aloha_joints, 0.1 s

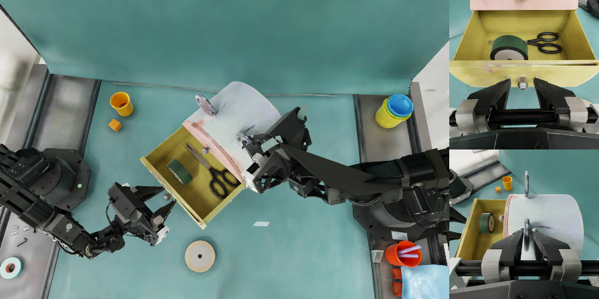R joints 14 -13 29 -61 52 85, 50 -67 272, 56 63 -54, 74 -67 0, 9. L joints -39 4 44 71 65 -134, -42 127 131, 64 -58 -51, -67 -75 1, 38. Camera -202 -29 873, 37 2 -93, 6 -100 0
[-0.675, 0.062, 0.768, 1.235, 1.142, -2.339, 0.58, 0.238, -0.230, 0.507, -1.058, 0.915, 1.485, 0.14]

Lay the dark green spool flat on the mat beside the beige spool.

[-0.684, 0.067, 0.770, 1.232, 1.142, -2.337, 0.60, 0.234, -0.224, 0.509, -1.040, 0.922, 1.471, 0.00]
